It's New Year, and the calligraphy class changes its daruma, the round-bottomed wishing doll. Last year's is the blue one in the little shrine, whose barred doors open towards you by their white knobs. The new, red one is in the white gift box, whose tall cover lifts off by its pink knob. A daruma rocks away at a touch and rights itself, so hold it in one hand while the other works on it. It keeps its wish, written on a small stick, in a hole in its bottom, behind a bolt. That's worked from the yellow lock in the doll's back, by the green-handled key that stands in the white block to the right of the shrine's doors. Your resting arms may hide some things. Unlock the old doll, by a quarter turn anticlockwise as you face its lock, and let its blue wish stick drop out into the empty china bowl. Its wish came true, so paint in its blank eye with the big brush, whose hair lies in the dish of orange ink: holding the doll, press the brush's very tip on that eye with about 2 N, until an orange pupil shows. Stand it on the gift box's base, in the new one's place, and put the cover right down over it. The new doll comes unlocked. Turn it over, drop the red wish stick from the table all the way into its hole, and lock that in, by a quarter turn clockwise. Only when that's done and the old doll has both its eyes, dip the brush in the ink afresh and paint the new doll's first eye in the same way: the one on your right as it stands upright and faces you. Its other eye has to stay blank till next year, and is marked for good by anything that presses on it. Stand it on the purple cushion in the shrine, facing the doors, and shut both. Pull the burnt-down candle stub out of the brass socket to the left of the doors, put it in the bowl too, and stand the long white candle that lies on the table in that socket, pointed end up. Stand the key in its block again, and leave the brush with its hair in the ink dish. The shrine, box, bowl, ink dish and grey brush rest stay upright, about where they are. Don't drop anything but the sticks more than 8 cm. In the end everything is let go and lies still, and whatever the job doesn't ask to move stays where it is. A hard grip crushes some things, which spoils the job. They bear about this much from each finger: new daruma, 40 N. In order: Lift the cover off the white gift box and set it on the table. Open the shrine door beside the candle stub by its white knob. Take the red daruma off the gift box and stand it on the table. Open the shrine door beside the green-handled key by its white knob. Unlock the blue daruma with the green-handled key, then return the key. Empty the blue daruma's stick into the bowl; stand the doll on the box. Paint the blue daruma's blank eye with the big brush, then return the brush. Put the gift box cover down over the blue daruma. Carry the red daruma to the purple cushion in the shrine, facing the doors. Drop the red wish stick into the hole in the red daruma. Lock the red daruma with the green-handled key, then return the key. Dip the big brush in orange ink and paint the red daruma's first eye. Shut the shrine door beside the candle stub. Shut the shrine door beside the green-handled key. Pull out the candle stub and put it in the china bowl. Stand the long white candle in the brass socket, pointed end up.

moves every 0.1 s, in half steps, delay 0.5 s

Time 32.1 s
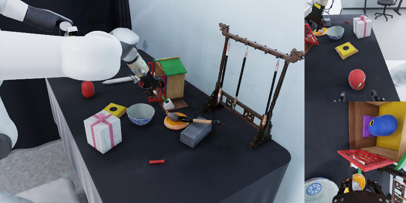C533 R509634475547584526579446529031e465553383 L421636515539562432414500450068e333554534

hold
hold
hold
hold
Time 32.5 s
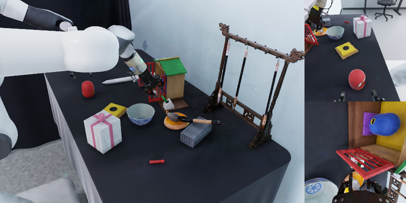C533 R509634476552584519578445530031e463552390 L421636515539562432414500450068e333554534

R502502501
R505508503
R510518502
R511526501
R513528501
R512526503499502502500
R508522502
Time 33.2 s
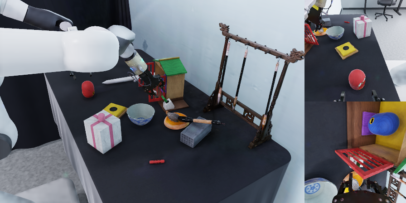C533 R509634476552583520578444529031e463552390 L421636515539562432414500450068e333554534

R504516500
R503516499
R504516500
R504518502
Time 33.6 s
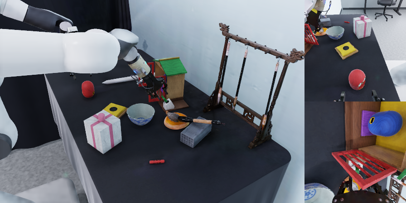C533 R513638477552583520578445529031e461555392 L421636515539562432414500450068e333554534

R502512501
R500510500
R503510499
R501510498500500500469
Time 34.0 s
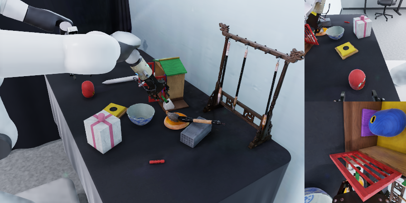C533 R514640477552583519578445529031e460556393 L421636515539562432414500450068e333554534

R498506499500500500469
R498504499498500499482
R498502499498500499493
R498502499500500500493
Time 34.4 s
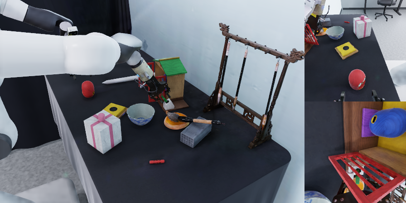C533 R515642478552583519578445529031e460557395 L421636515539562432414500450068e333554534

R499502497499500502493
hold
hold
hold
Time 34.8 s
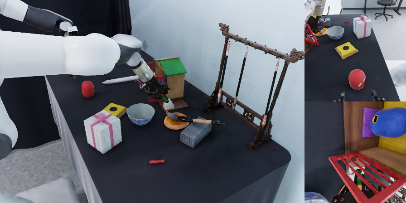C533 R515643478552583519578445529008e459557395 L421636515539562432414500450068e333554534

hold
R500498500 L509496500499496502500
R498494499 L515494500499492502500
R493484497 L531486499497484501500
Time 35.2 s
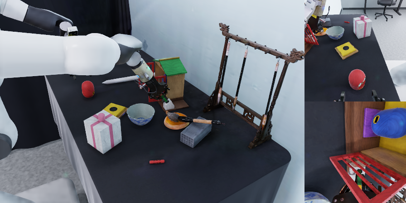C533 R515643478551584519578445529009e459557395 L421636515539562432414500450068e333554534

R488474497 L541482497494478504500
R480462495 L553476496493472506500
R473452492 L562472495493468506500
R470446488509498500493 L563468496493466506500
R471444487515498500493 L565470497493466506500
R474450479521496503493 L564472494493468506500
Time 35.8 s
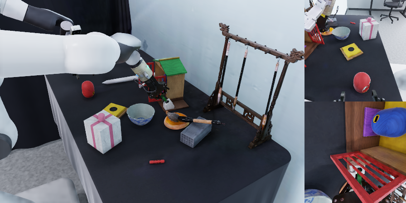C533 R513640477551584518579446529009e461556393 L427634515546561435420496440068e333554534

R474452479527494504493 L563474492493468506500
R478458472535494505493 L563482487497466503500
R478462470537494506493 L560490484499466502500
R482464467536494508493e499510392 L557504478500468504500
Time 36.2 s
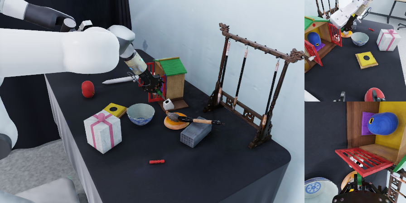C533 R507631474551583523578444527009e464553384 L440629515559560446439489422068e333553535

R480462471539494507493e492506397 L554512474505468504500
R484460468538496504493 L553516471505468504500
R482464467537494506493 L554518470505468504500
R481466469536496508493 L554518470505468503500
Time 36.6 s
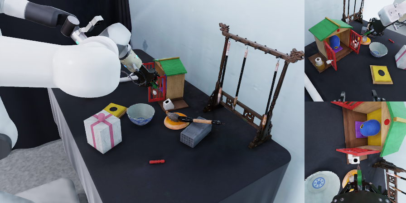C533 R503621470548576544579441518009e467554364 L454625515570561462463485408068e336555535

R484466468536498508493 L553518465505468503500
R480468471536498508493 L554520468505468504500
R481472469535500510493 L555518466505468504500
R479472473536502512493 L555518472505466503500e576564460
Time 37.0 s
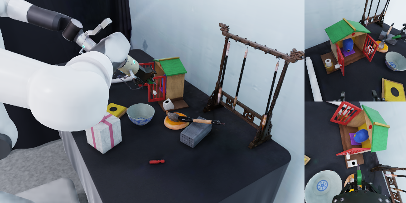C533 R498613466541562566581441505009e465557345 L466628513575565485489489401068e343560534

R481472474536504512493 L556518469505468503500e581564449
R481474474536502512493 L549520470503472503500
R479474475535502514493 L543514474501476503500
R481474474534504513493 L530510483501482503500
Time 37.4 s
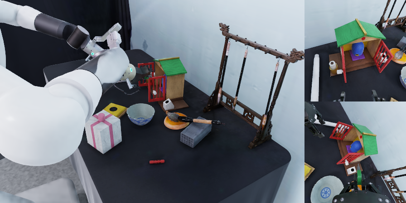C533 R495606461538546580583445493009e460559331 L475631509575566505512494401068e354568531

R480472476534502511493 L522506486502488501500
R481476478533502511493 L511502494
R484482482526502510493 L504502495
R485486484522500510493
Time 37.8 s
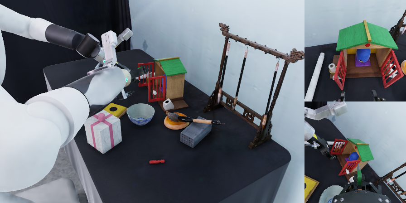C533 R491598456535523591588459476009e453561321 L486634505569568527537499407068e370579522

R491492491513500506493e488512492
R494494493509502504493e490512493
R493490492512502503493
R490488493514500504493
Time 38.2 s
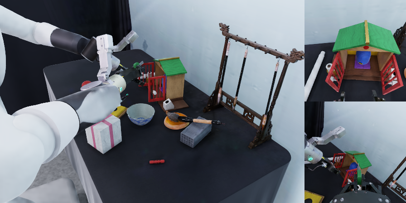C533 R487593452536504593590472467009e450562317 L489635503567568531542500409068e375582518

R492488494514500504493
R494490493512500503493
R494492493509500504493
R495494496505500503493
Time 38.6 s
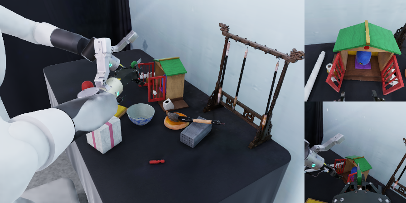C533 R486591450536497593591479464009e448564316 L489635503567568531542500409068e375582518

R498496499
hold
hold
hold
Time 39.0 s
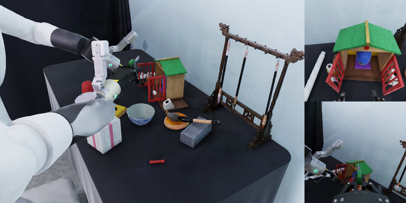C533 R484589449536490593591484463009e447565315 L489635503567568531542500409068e375582518

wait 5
L506500501
L513502501
L528500502
L538500504
L552502506
L561504511
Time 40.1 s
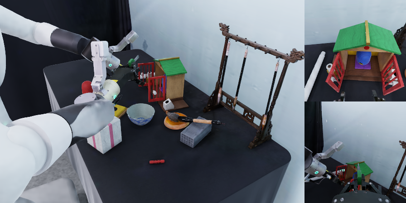C533 R484588449536489593591485462009e447565315 L489635503567568531542500409068e376582517

L567502513
L568502516
L563502516
L553500513
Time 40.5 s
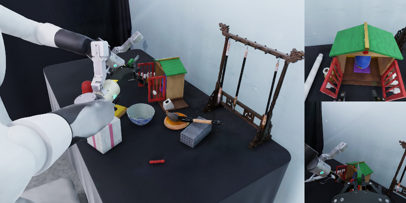C533 R484588449536489593591485462009e447565315 L497637504567568531542500409068e381581514

L533498509
L527498508
L527500508
L525498507
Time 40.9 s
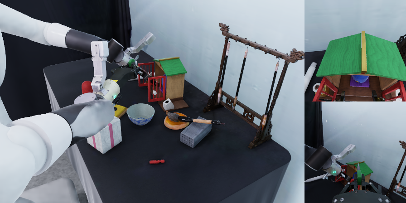C533 R484588449536489593591485462009e447565315 L510638507567568531542500409068e390579508

L518498504
L514498504
L514498504
L515498505
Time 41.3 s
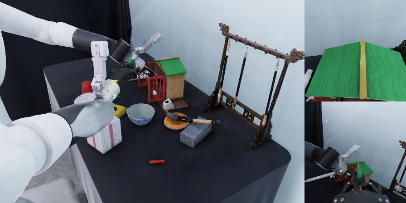C533 R484588449536489593591485462009e447565315 L516639509567568531542500409068e396577504

L514498504
L514498504
L512498503
L508496502500502500478
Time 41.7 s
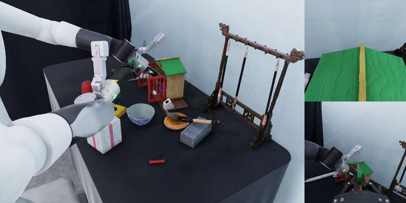C533 R484588449536489593591485462009e447565315 L519639510567568531542500409068e399576501

L504496500500502500478
L502496501500500500485
L502496501500500500491
L502496501500500500491
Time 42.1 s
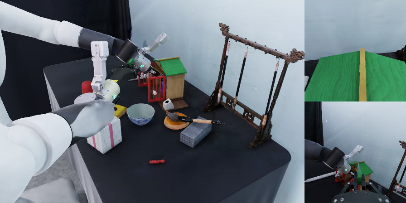C533 R484588449536489593591485462009e447565315 L521640511567568531542500409068e401575499

L502496501500500500491
hold
hold
hold
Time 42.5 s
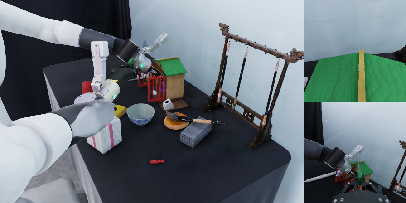C533 R484588449536489593591485462009e447565315 L522639511567568531542500409056e402574498

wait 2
L496498498
L492494498
L477494494
L462494491
L445494486
L435492483
L449496487
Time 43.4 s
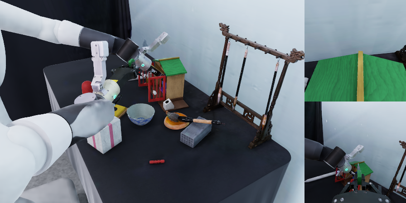C533 R484588449536489593591485462009e447565315 L522638510567568531541500409056e401575500

L449494487
L437490484
L434492485
L435486488494498495490
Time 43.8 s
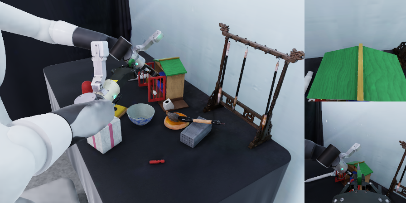C533 R484588449536489593591485462009e447565315 L513636508567568531542501409056e395577506

L435478488490496493490
L456490495493496497490
L474484499489494491490e463516509
L473472501483490485490e456516510
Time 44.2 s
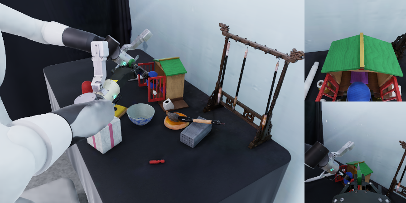C533 R484588449536489593591485462009e447565315 L502634505567568531542501409056e385580513

L476466509477486483490
L486464511473486481490
L492464512472486480490
L491464514473486481490
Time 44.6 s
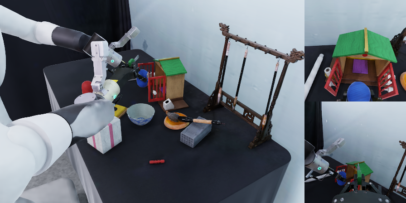C533 R484588449536489593591485462009e447565315 L492630502569567528544493410056e376581518

L491464514473484481490
L492462512474484479490
L493462510474486479490
L491464511472486480490
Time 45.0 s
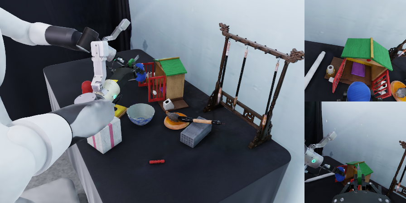C533 R484588449536489593591485462009e447565315 L489621504576561523550469419056e367584520

L490464513472486480490
L492464512473486481490
L492462512474484479490
L492462512474484479490
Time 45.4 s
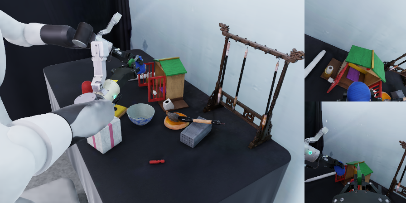C533 R484588449536489593591485462009e447565315 L488613506582553521552446433056e361585520

L491464509473486481490
L491462509472486480490e480524482
L493460510472486479490e481526478
R499500502 L494462508472486479490
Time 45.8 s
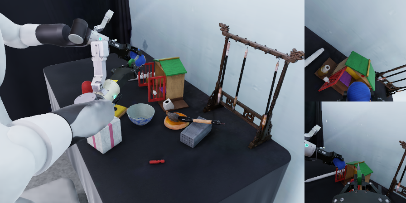C533 R484588449536489593591485462009e447565315 L487605508587545520548427452056e356587520

R497494516 L491464509472486480490
R492490532 L492462507472486480490
R485480552 L494464508476486480490
R483476565 L495466506478488481490
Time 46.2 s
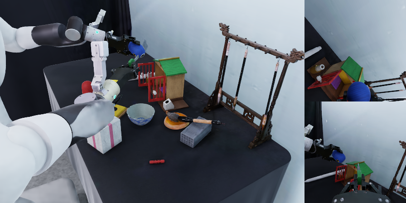C533 R484588449536489593591485462009e447565316 L486597510591535521540413473056e352591517

R484476554503500499493 L496476505482492487490
R486476555 L496478505485492489490
R484478563 L496474505484490488490
R481472570 L497474503482490487490
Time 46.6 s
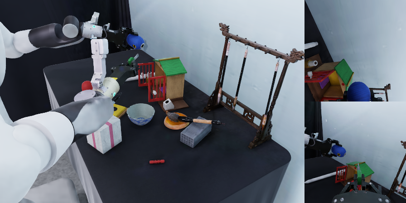C533 R483587454537490592591485462009e449567319 L484589513593526525529404495056e350595513

R488480545 L497482503489494491490
R490480546503500497493 L497482503489494491490
R495484555 L495478506484492488490
R487480558 L497476503484494488490
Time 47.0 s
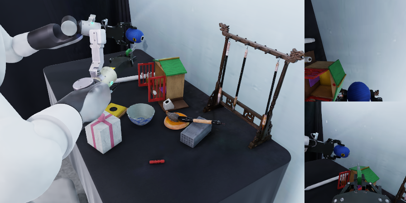C533 R480583466537489592591485461009e453572327 L484584514593522529520402509056e350598509

R492482541e503518537 L497484503491494491490
R496486533e502516529 L497486503493494492490
R497494530 L497486503492496494490
R497494525 L497488503492496494490
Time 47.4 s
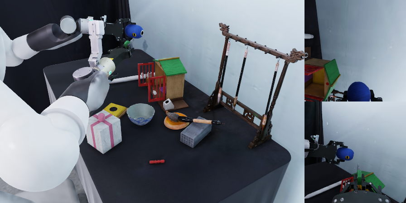C533 R477580476538488592591484461009e456575336 L483580515593517532511403520056e351600506

R500492520 L497490503494496495490e502512481
R501494518 L498492499494498495490
R501494516 L498492499495498496490
R502494510 L497494501
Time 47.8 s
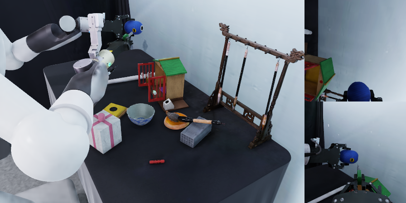C533 R476577483537488592591484461009e457578343 L483577515593515534506404526056e352602503

R502496510 L497492501497498497490
R505496513 L497490503495496496490
R503496512 L497492501495498496490
R503496508 L499494502
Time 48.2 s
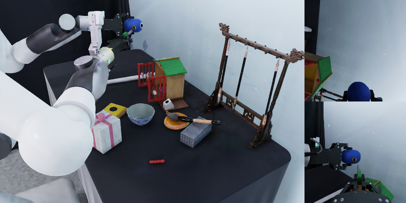C533 R476577487537488592591484461009e458579347 L483575516593514535502405532056e353604500

R503498503
hold
hold
hold
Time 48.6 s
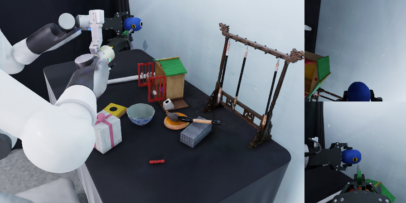C533 R476576489537488592591484461009e458579348 L482574516592513537500406534056e354604499

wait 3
R499500506
R498500510500498500493
R497500516499496502493
R500500520
R499498517
R498500510
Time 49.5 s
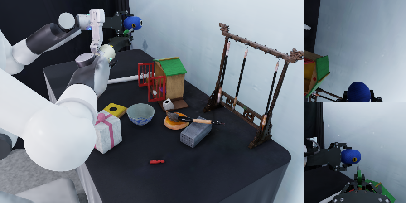C533 R477576490537488592591484461009e458579350 L482574516592512536499406534056e354605499

R500500509499498502493
R503500512
R502498514
R501498512
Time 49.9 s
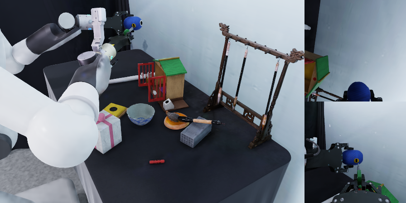C533 R476576493536488593591485463009e458579352 L482574516592512536499406534056e354605499

R501498507
hold
hold
hold
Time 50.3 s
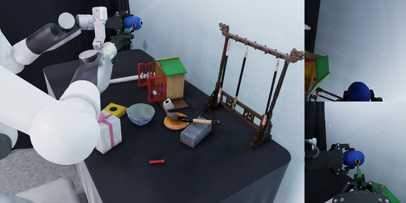C533 R476576496535489593592485463009e459579354 L482574516592512536499406534056e354605499

hold
R501500503
R503500503
R503500508
